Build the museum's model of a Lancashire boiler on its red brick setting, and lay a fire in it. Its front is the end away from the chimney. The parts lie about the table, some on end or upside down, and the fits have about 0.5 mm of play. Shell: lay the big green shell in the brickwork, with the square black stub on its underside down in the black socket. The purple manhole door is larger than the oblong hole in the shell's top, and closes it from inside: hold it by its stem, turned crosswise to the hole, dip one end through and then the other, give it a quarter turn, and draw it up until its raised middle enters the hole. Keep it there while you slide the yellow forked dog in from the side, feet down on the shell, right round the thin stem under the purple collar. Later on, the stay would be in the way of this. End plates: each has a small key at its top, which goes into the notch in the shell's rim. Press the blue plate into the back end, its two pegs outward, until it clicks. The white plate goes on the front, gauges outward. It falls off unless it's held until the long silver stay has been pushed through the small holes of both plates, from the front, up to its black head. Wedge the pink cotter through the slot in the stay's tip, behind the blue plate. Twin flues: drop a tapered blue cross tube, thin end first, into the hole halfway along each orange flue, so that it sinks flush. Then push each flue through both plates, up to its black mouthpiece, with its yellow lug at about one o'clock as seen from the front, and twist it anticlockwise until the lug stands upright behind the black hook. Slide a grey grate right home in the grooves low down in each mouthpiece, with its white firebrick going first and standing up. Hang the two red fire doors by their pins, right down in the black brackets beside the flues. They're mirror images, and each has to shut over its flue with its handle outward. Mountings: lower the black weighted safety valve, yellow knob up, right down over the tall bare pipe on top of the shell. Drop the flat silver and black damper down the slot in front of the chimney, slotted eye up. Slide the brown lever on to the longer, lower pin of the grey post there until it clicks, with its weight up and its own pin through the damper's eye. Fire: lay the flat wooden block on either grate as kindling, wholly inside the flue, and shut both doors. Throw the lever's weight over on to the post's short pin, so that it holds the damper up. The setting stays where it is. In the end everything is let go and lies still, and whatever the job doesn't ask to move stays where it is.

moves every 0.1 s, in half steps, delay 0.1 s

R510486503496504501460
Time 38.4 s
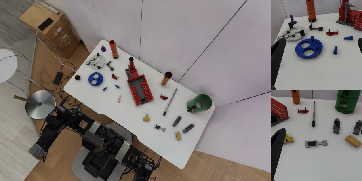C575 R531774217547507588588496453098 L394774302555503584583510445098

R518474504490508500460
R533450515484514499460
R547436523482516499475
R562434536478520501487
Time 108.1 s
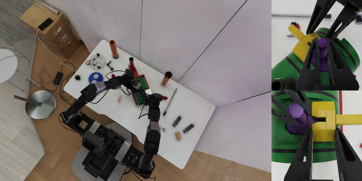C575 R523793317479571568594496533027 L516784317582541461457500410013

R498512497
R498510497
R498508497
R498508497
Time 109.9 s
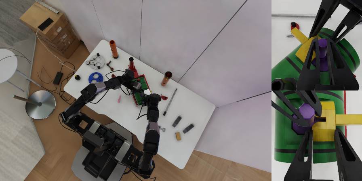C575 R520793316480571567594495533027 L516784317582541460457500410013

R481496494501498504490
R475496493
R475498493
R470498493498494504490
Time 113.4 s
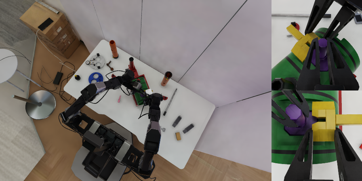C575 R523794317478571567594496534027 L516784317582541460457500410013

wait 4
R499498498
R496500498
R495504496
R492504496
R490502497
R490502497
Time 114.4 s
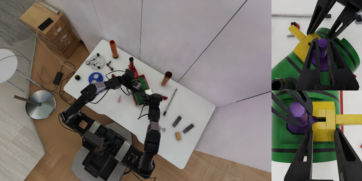C575 R522794317479570568594496534027 L516784317582541461457500410013

R490502497
R490502497
R486502495
R484502495498500501490
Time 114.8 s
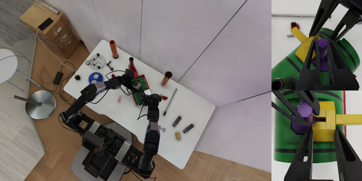C575 R521794316479570568594496534027 L516784317582541460457500410013

R486502495
R484502495
R478502494498496504490
R478504494
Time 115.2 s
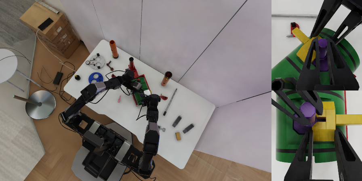C575 R520794316480571568595496532027 L516784317582541460456500410013

R472504493498496504490
R467504489498494504490
R467504489498494504490
R468504491498492504490
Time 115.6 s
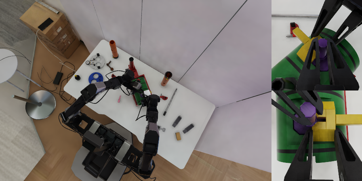C575 R520794315482571568595496530027 L516784317582541460456500410013

R468506494498490504490
R468506494496490505490
R470506493496492505490
R470504493496492505490
R470504493498490504490
R470504493498490504490
R468506494496490505490
R472506493496492505490
R476504495496494505490
R476504495498492504490
R475504493498492504490
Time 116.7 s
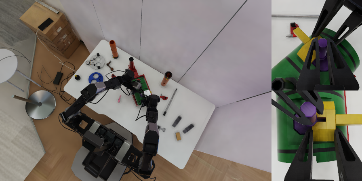C575 R520794315482571568596496529027 L516784317582541460456500410013

R475504493498492504490
R476504495498492504490
R476504495498492504490
R475504493498494504490
R475504493498494504490
R475504493498492504490
R476504495497492502490
R478504494495492504490
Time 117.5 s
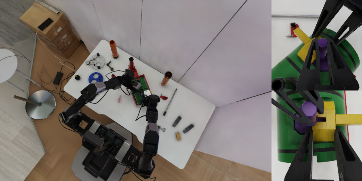C575 R520794315482571568596496529027 L516784317582541460456500410013

R478504494495492504490
R476504495498492504490
R478504494498492504490
R478504494498492504490
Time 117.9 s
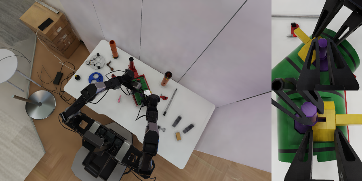C575 R520794315482571568596497529027 L516784317582541460457500410013

R478504494498492504490
R478504494498492504490
R478504494498494504490
R478504494498494504490
R478506494497492502490
R481510494497494502490
R489510498497494502490
R498510501497492502490
R505510504497494502490
R512510506
R520510507499498498490
R527510510
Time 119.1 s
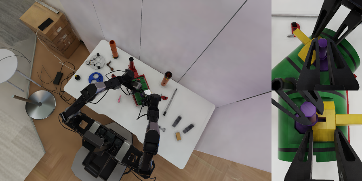C575 R520794316477571566594499534027 L516784317582541461457500410013

R531508512
R533508511500502497490
R529508506
R516506501
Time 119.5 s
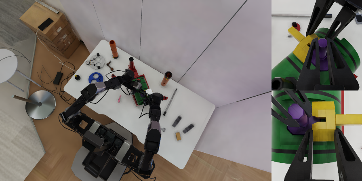C575 R523794317476571567593498536027 L516784317582541461457500410013

R504502499500504497490
R499500498
R498498497
hold
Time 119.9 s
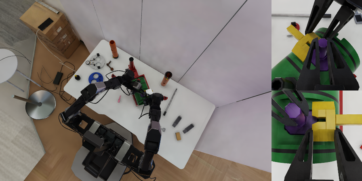C575 R523794317477571567593497535027 L516784317582541461457500410013

R506498501
R507498502
R508498504
R508498504
R507498502
R507498502
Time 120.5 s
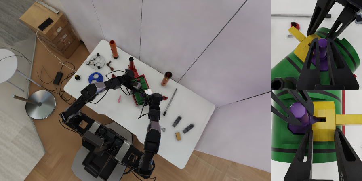C575 R522794317477571567593497535027 L516784317582541461457500410013

R507498502
R504500502
hold
R499502498502502499490
R496502498
R494504495
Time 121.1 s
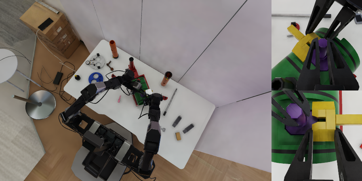C575 R523794317479571568594496534027 L516784317582541461457500410013

R492504496
R494502495
R495502494
R496498495
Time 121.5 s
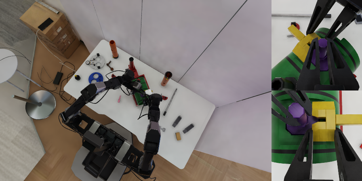C575 R523794317479570568594495533027 L516784317582541461457500410013

R493496498
R494502499
R494510502
R494512502497500502490
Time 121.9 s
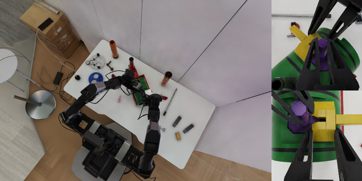C575 R522794316479570568594496533027 L516784317582541461457500410013

R494516502
R494518499
R496512495497498500490
R498506491499498498490
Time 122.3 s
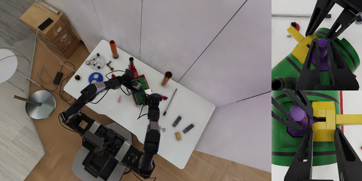C575 R522794318479570569594496533027 L516784317582541461457500410013

R500504490
R499504488
R499504488
R494504492
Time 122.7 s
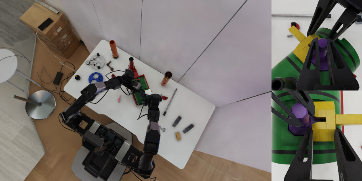C575 R522794317479570569594496533027 L516784317582541460457500410013

R492506496
R493506500
R490508500
R486506498
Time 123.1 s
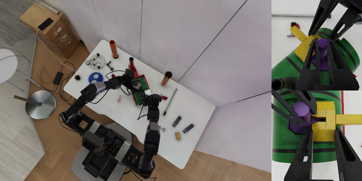C575 R521794316480570569594495533027 L516784317582541460457500410013

R484502495498498504490
R485502493
R484502492
R480502490
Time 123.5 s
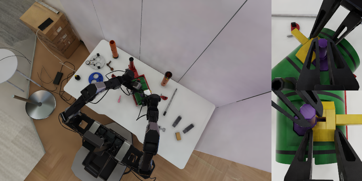C575 R520794316479570568594496533027 L516784317582541460457500410013

R481504491
R476506491498496504490
R472506489496496505490
R471506487496494505490
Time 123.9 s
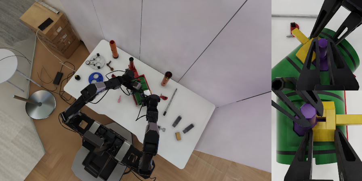C575 R520794316481570569595496531027 L516784317582541460456500410013

R470504490496492505490
R473506490495492504490
R471506491495492504490
R471506491496492505490
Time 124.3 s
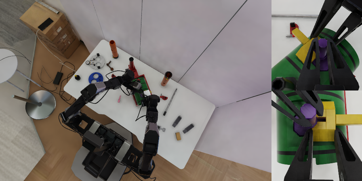C575 R520794316481570569595496530027 L516784316582541460456500410013

R473506490496492505490
R471506491496492505490
R471506491496492505490
R473506490496492505490
R474506492497492502490
R477508492497492502490
R477508492495492504490
R477506492496492505490
R477504492496494505490
R477504492496494505490
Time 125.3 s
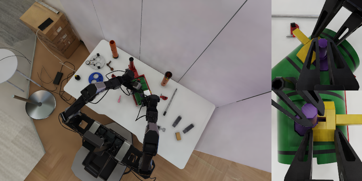C575 R520794316482570569595496530027 L516784317582541460456500410013

R477506492498492504490
R477506492498492504490
R477504492498494504490
R478504491496494505490
R481504494495494504490
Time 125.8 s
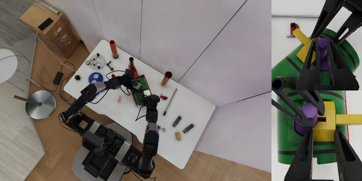C575 R520794316482570569595496530027 L516784317582541460456500410013

R484506495495494504490
R484504495497494502490
R482504493497494502490
R482504493497494502490
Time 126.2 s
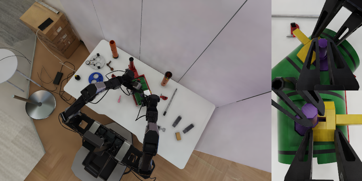C575 R520794316481570569595496530027 L516784317582541460456500410013

R482504493497494502490
R482504493498494504490
R482504493498494504490
R482504493497494502490
R482504493497494502490
R485506493497494502490
R485508493495494504490
R496510498497494502490
R507510502497494502490
R518510504
R528508507499498498490
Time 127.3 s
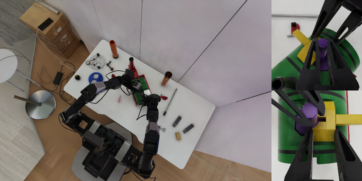C575 R520794316478570567594498533027 L516784317582541461457500410013

R524508505
R526508505
R526508505
R530508507
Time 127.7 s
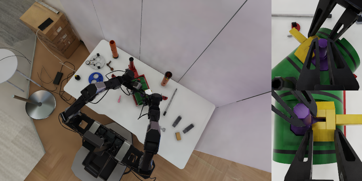C575 R522794317477570567594497535027 L516784317582541461457500410013

R524508505
R512504499
R502502496500502497490
R496500495
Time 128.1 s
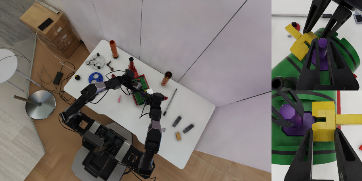C575 R524794318477570567594497535027 L516784317582541461457500410013

R494498495
R498498497
hold
R507500500
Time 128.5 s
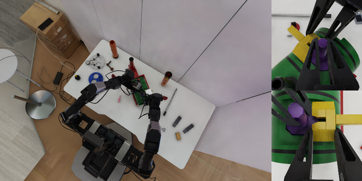C575 R522794317477570567593496535027 L516784317582541461457500410013

R506500501
R507500500
R506500501
hold
hold
